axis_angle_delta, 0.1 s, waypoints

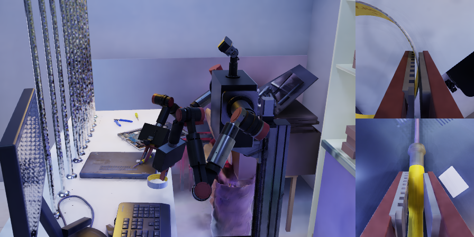R 464 151 43, 41 52 -75, 79 -62 0, 10. L 384 373 68, 23 -18 -96, -62 -79 0, 3. Base. Head -14 49. Camera 396 1708 803, -5 -94 -34, -100 5 0

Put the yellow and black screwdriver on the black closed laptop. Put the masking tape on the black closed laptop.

right position: -0.1 0.1 -0.1; rotation: -0.67 0.70 -0.24 0.4; gripper: 2.7
left position: 0.0 0.0 0.0; rotation: 0.96 0.05 -0.27 0.1; gripper: 0.0
base: 0.0 0.0 0.0
